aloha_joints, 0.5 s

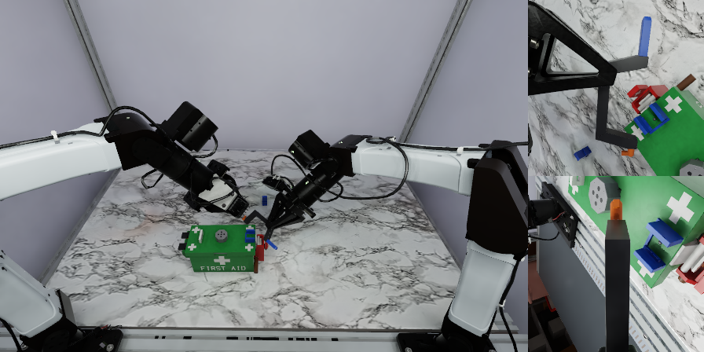R joints 45 106 86 -48 -49 28, 206 -22 176, -35 71 -61, 27 -55 -79, 10. L joints -50 89 84 -51 18 81, 214 62 234, 12 -61 -79, -65 55 -52, 33. Camera -175 -1 643, 76 0 -65, 1 -100 1
[-0.868, 1.553, 1.472, -0.891, 0.311, 1.417, 0.35, 0.780, 1.855, 1.494, -0.840, -0.860, 0.492, 0.10]

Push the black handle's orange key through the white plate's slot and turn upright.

[-0.873, 1.593, 1.511, -0.884, 0.354, 1.470, 0.36, 0.790, 1.865, 1.534, -0.840, -0.934, 0.478, 0.00]
